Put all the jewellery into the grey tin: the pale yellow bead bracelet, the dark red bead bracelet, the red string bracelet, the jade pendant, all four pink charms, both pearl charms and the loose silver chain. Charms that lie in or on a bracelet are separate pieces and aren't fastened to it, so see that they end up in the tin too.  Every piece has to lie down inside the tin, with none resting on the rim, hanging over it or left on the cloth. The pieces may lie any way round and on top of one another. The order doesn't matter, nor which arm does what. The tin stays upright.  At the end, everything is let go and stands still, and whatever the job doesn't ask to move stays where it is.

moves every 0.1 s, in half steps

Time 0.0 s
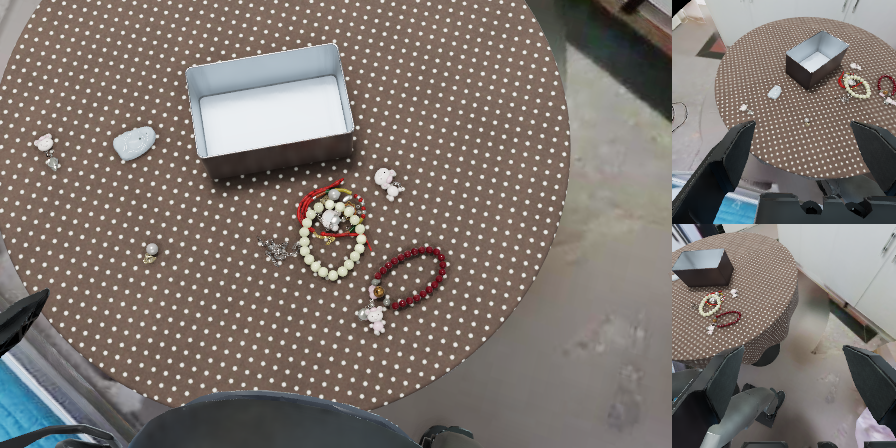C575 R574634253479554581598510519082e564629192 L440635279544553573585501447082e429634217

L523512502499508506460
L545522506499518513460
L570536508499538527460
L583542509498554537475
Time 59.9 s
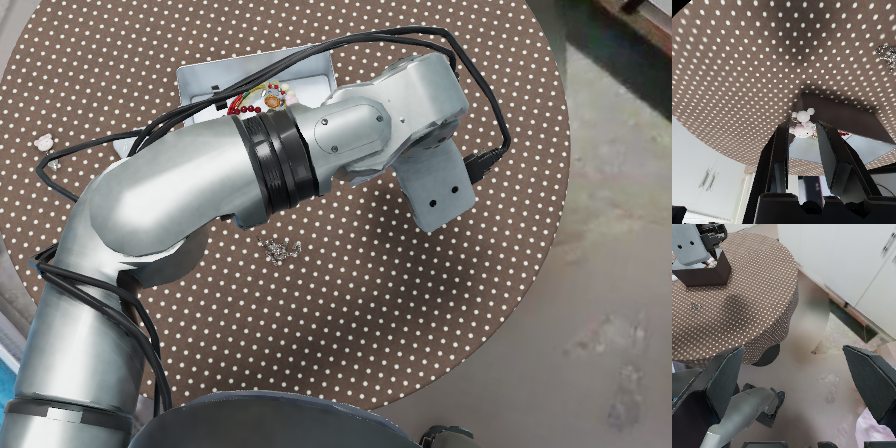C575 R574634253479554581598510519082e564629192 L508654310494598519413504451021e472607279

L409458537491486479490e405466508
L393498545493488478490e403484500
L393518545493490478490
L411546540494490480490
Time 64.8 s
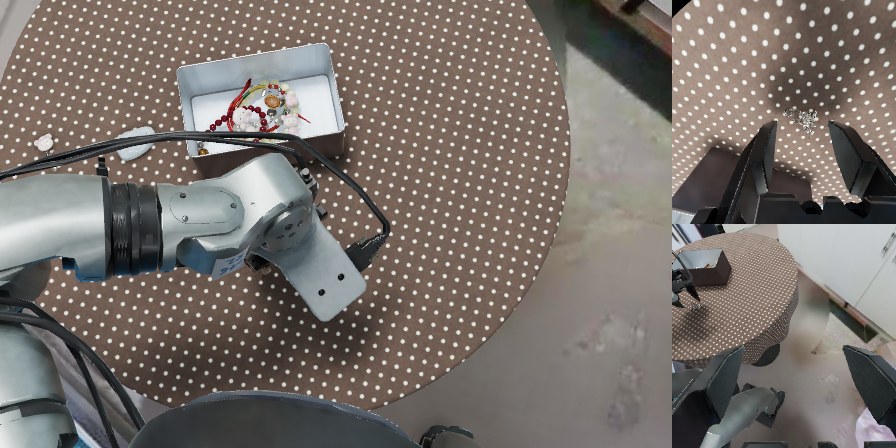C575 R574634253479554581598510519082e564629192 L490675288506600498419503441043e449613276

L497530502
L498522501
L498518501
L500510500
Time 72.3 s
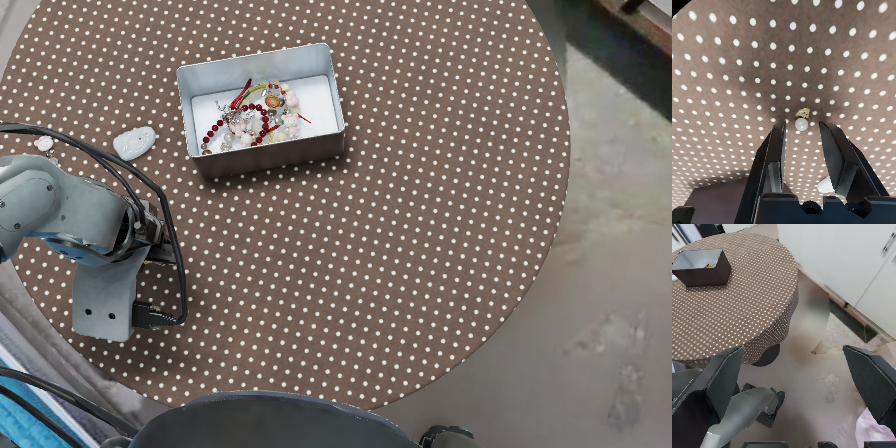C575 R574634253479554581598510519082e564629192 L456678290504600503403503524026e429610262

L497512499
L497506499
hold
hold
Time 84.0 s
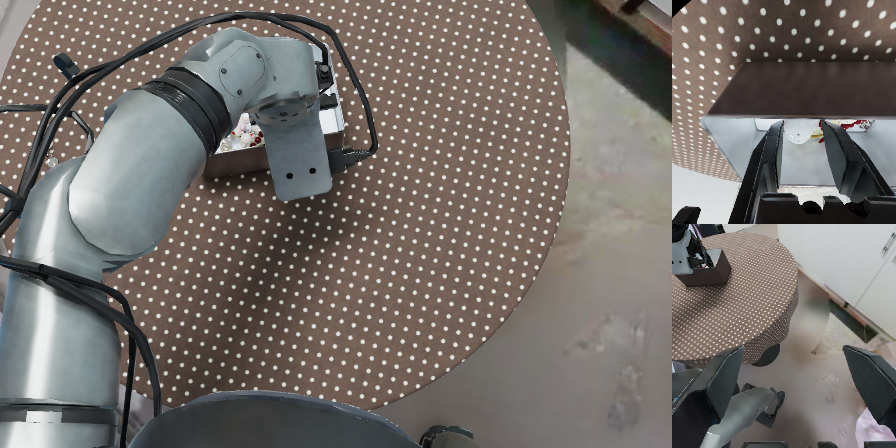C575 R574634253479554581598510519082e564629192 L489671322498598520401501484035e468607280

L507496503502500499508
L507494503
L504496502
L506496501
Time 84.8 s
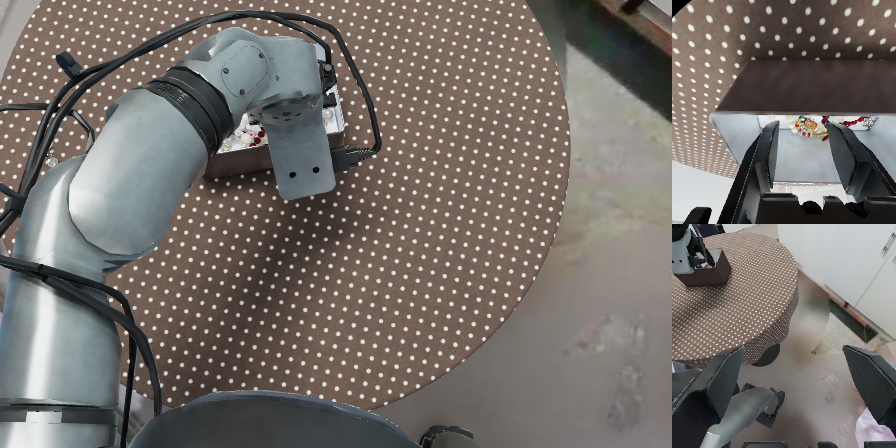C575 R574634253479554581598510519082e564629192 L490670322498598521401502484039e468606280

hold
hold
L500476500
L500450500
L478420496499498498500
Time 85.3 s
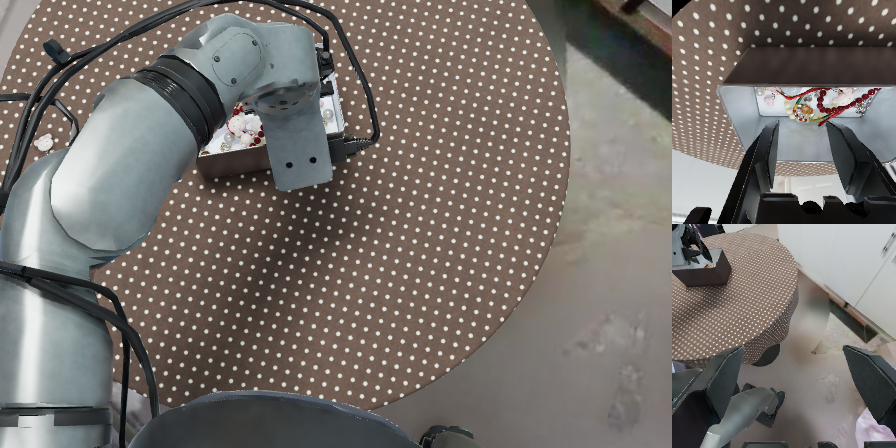C575 R574634253479554581598510519082e564629192 L488664324497597523401501483039e465602280

L461404488499496498500
L417438481499492498494
L393484473500492500494
L368518475501490502500
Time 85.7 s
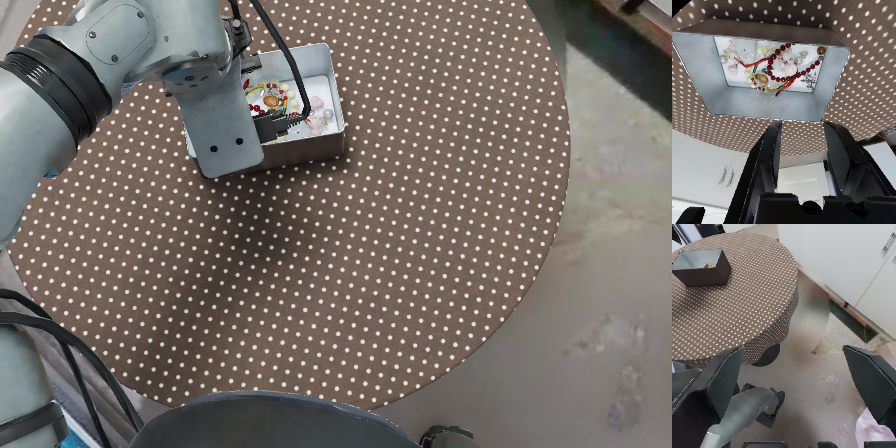C575 R574634253479554581598510519082e564629192 L471653322496597524403502475034e450594276

L367528478503490505500e408516460
L367532481505490504500e419524458
L369530484507492503500
L384530491507494500500
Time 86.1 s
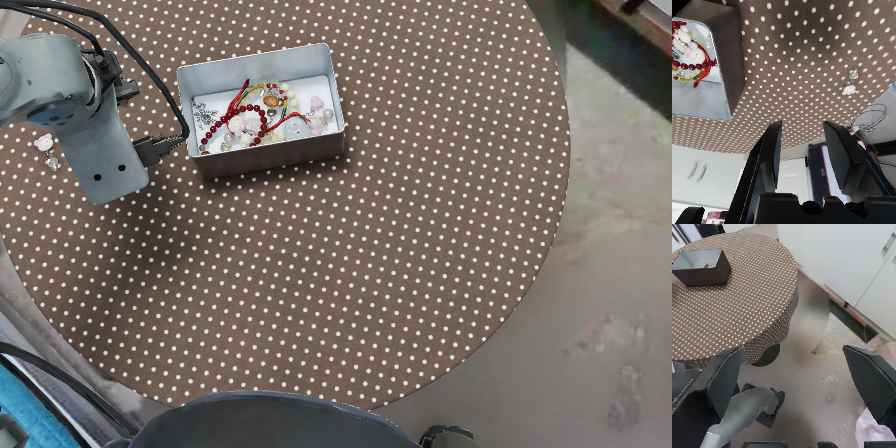C575 R574634253479554581598510519082e564629192 L446658318493596527406502466033e436596269

L382542490504492502500
L406556488502494503500
L427564491
L461558495
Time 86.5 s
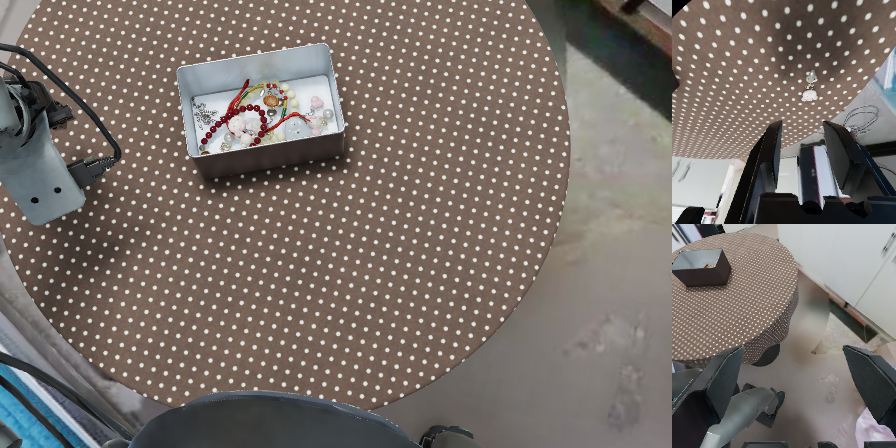C575 R574634253479554581598510519082e564629192 L431668317491596528407502464033e433600266

L474546498
L489526498
L492514496
L494508494
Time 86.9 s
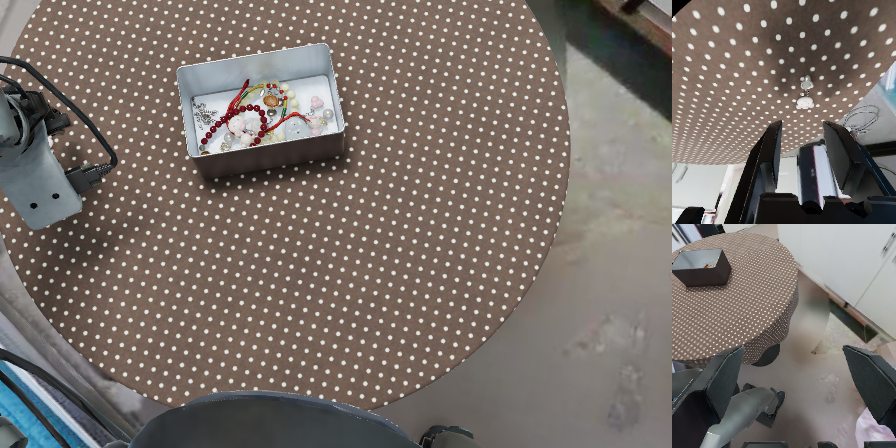C575 R574634253479554581598510519082e564629192 L429671317491595529407502464033e434602267

L494508494
L496508493
L494508492
L496506493
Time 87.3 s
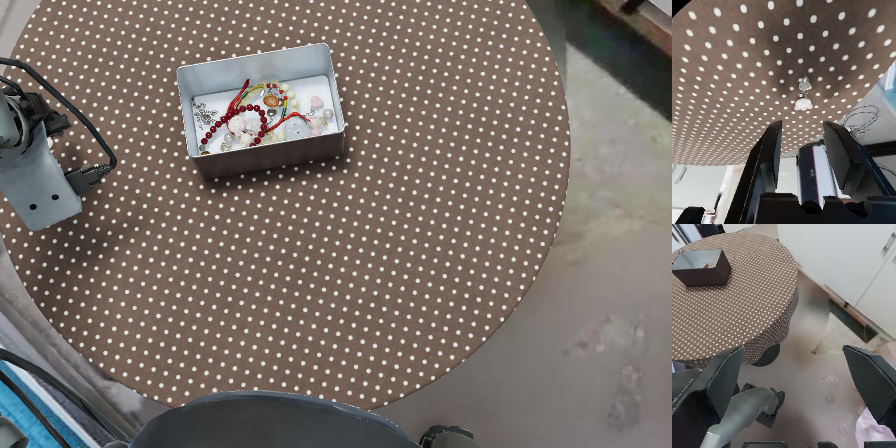C575 R574634253479554581598510519082e564629192 L429672317491595528407502463033e434603267

L497504495
L498502497
hold
hold
L497514502
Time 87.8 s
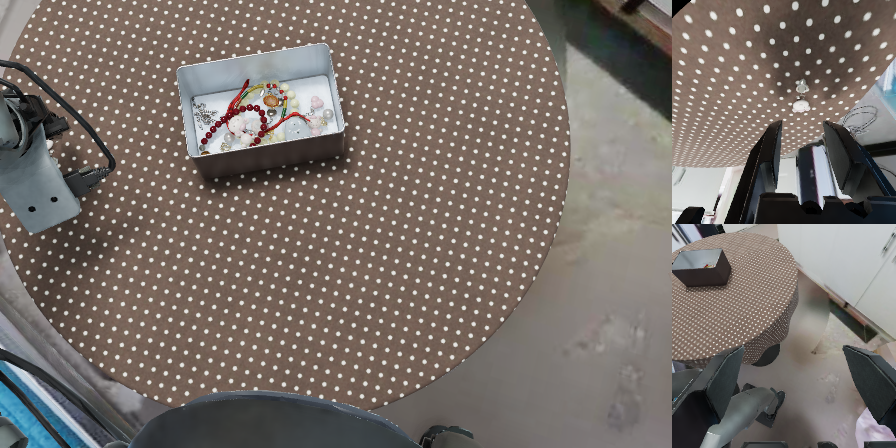C575 R574634253479554581598510519082e564629192 L429672316491596528407502464033e434603267

L493526504
L492528506
L493524507
L494518506
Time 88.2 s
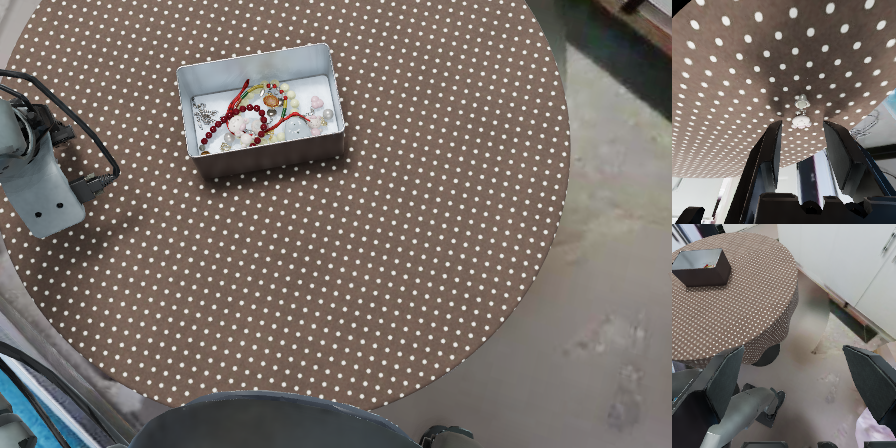C575 R574634253479554581598510519082e564629192 L428678317491596527407502464033e435606269

L496514505
L496506505
L498502504
hold
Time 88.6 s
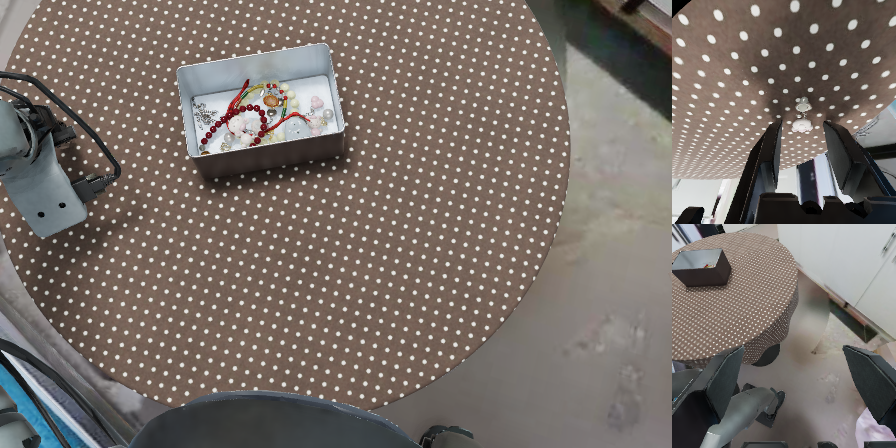C575 R574634253479554581598510519082e564629192 L428679317491596528407502463033e436607269

hold
hold
L497502499498498501467
L499502498498498501467
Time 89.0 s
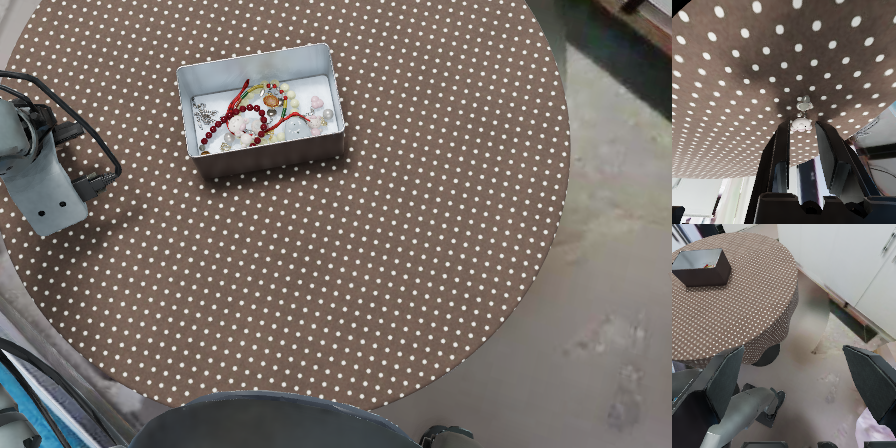C575 R574634253479554581598510519082e564629192 L428679318491596528407502463019e436607270

L499502498498498501481
L499502498500500500483
L499500498500500500483
L499500498500500500483
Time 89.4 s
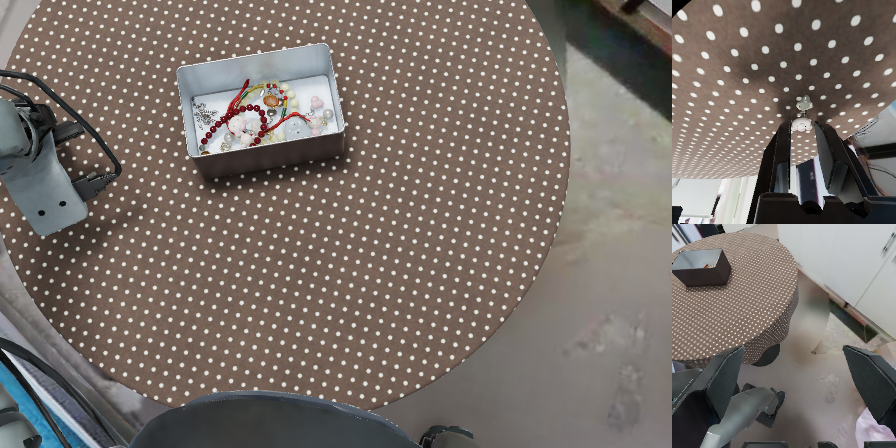C575 R574634253479554581598510519082e564629192 L428679318491596528407502463018e436607270

hold
hold
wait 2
L504476499499500498490
L509452499
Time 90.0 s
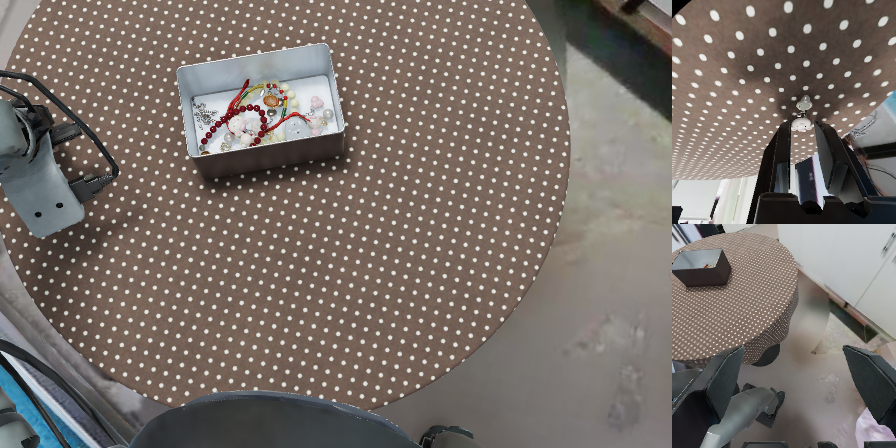C575 R574634253479554581598510519082e564629192 L427677317490596527407500463018e436606269

L546422508497494492490
L584410511494488487490
L623416514491482479490
L639428513490480478490
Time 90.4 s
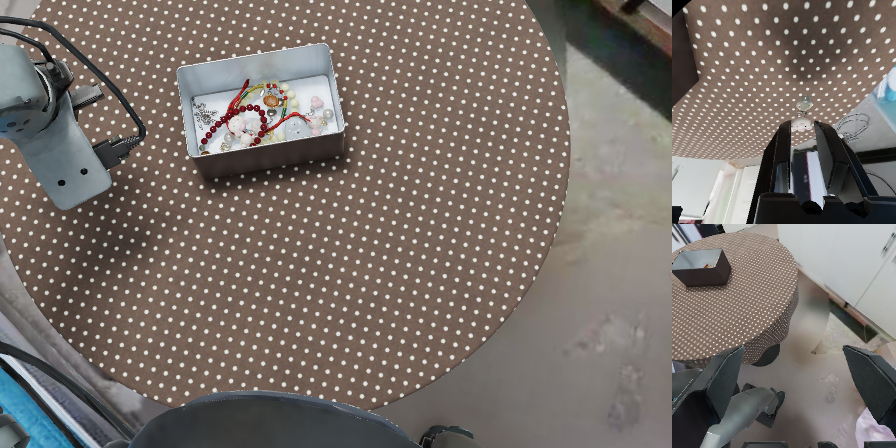C575 R574634253479554581598510519082e564629192 L440663318492597521410502456018e437599270

L649438518491476475490
L652438519491474472490
L653444520491474472490e561504534
L651448521492474474490e573508533
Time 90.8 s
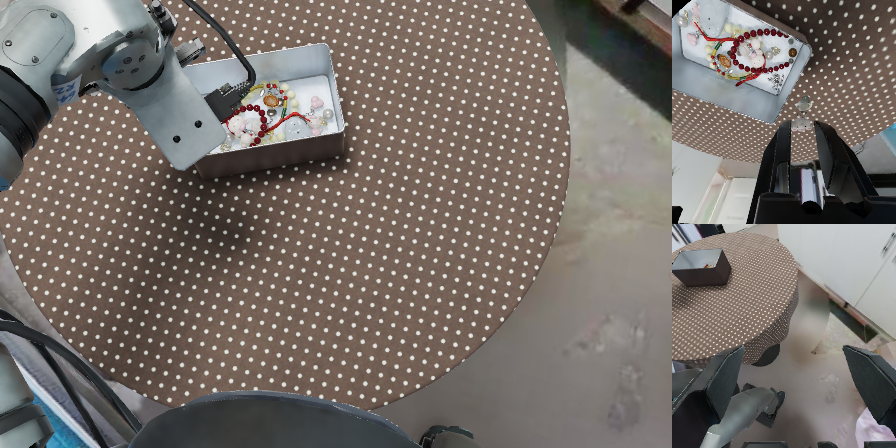C575 R574634253479554581598510519082e564629192 L466655320500599513417507444018e446599275

L627496521494478477490
L596536518498480482490
L550562514501486487490
L526564517506492491490
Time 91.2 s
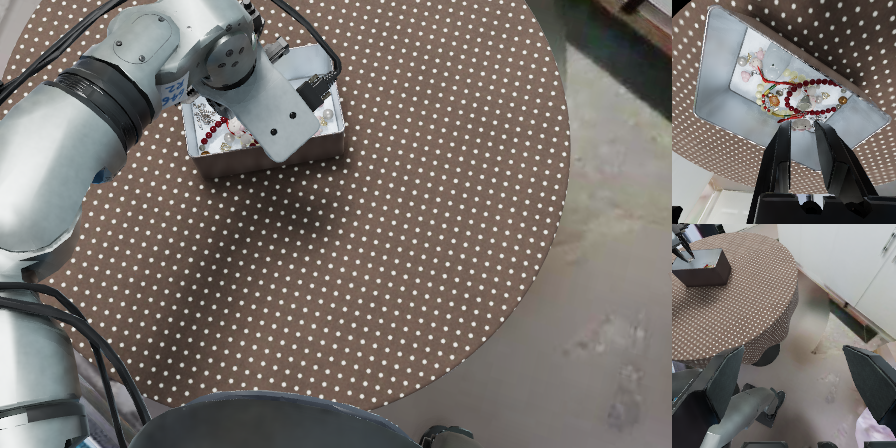C575 R574634253479554581598510519082e564629192 L481664321507599509423511437018e457605279

L508546516507496496490
L507532514508498497490
L506510513505500497490
L507498510
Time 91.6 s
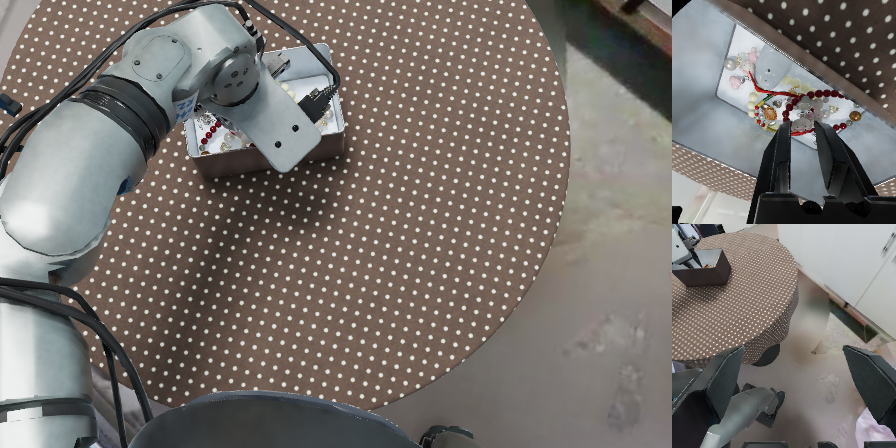C575 R574634253479554581598510519082e564629192 L480671322507599510424512436018e459610279

L507490510505500497514
L508490509505500497510
L510490508503500498507
L510490508
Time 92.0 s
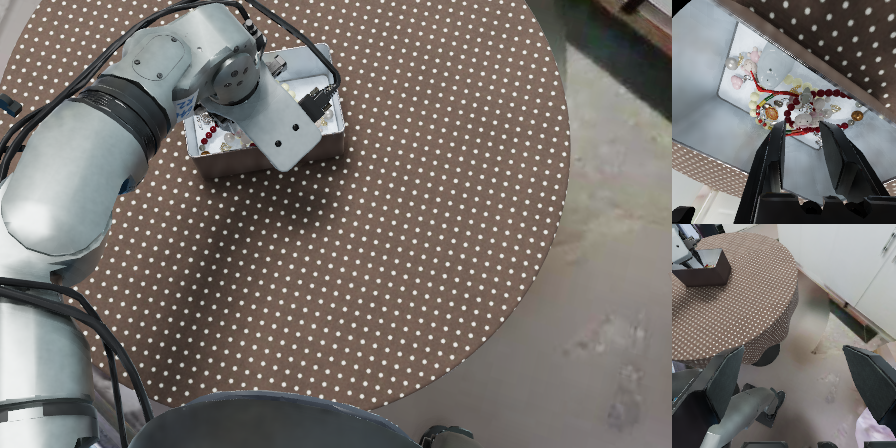C575 R574634253479554581598510519082e564629192 L481671322507599510424512436027e459610279

L507490507
L506492506
L505494504
L504496502
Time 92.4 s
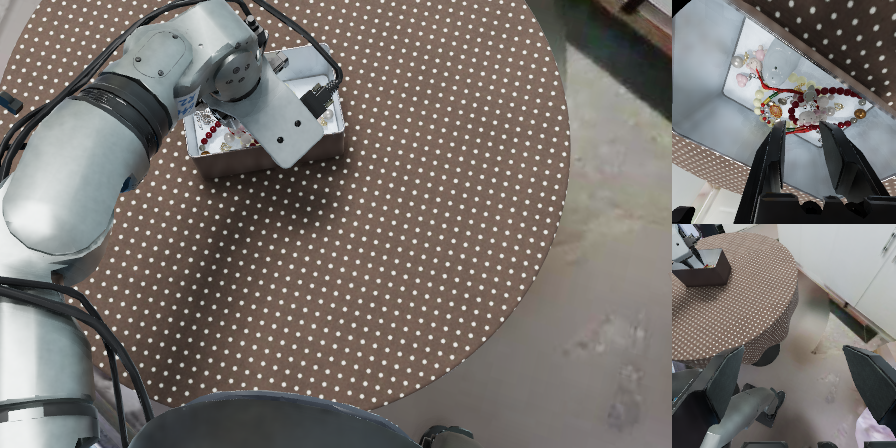C575 R574634253479554581598510519082e564629192 L481670323508599511424513436027e460609279

hold
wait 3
L500476500
L500452500
L502434496
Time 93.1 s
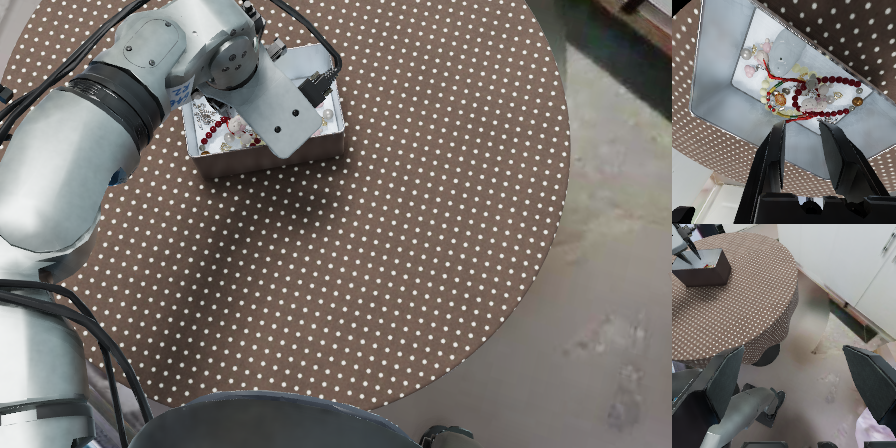C575 R574634253479554581598510519082e564629192 L481664324507599513424514436027e458606279

L506428494
L504442492499500498519
L504458492499500498519
L503482493497500499510
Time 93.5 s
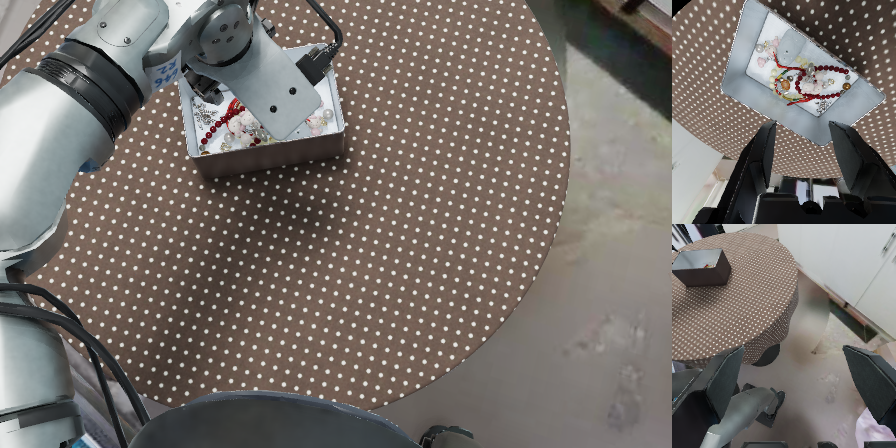C575 R574634253479554581598510519082e564629192 L481654323507599513424514436044e456601279

L504494495
hold
hold
hold
hold
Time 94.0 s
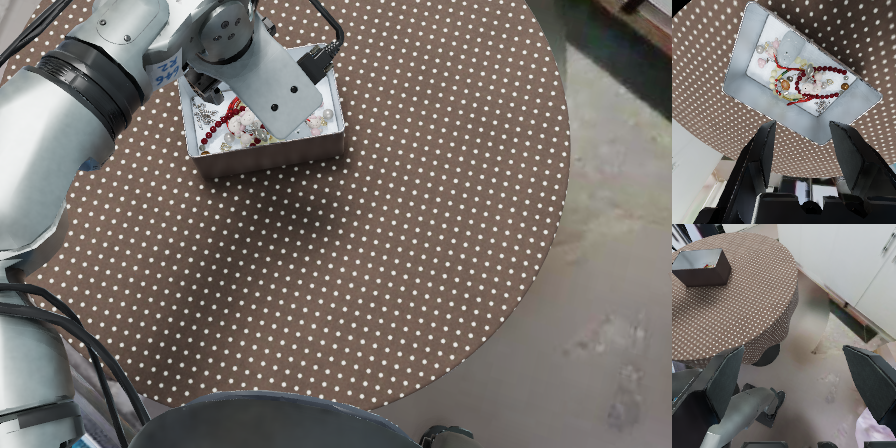C575 R574634253479554581598510519082e564629192 L481654323507599512424513436044e456601279

hold
hold
hold
hold
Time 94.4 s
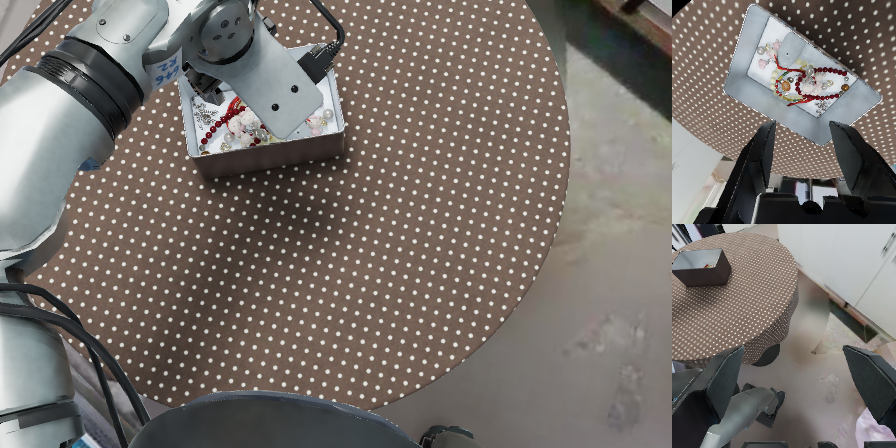C575 R574634253479554581598510519082e564629192 L481654323507599512424514436044e456600279

hold
hold
hold
hold
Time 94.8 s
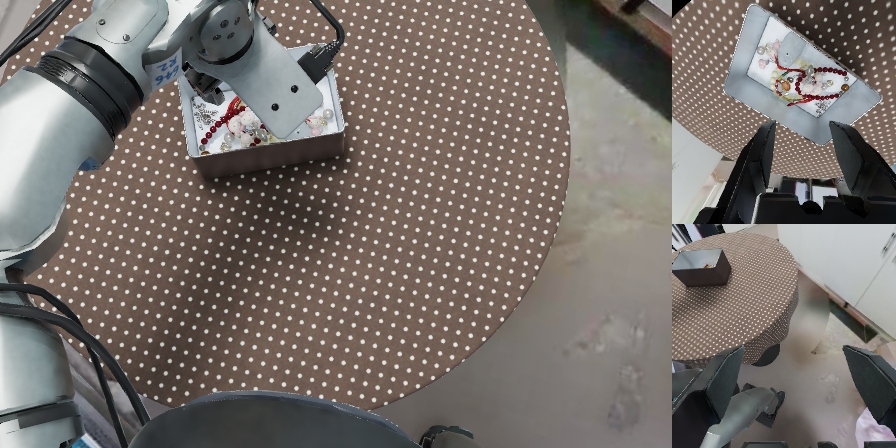C575 R574634253479554581598510519082e564629192 L481653323507599512424514436044e456600279

hold
hold
hold
hold
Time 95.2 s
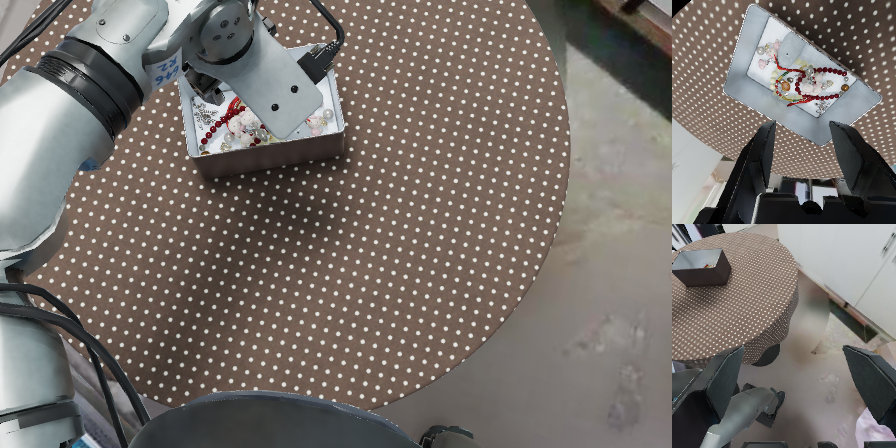C575 R574634253479554581598510519082e564629192 L481654323507599512424514436044e456601279

done
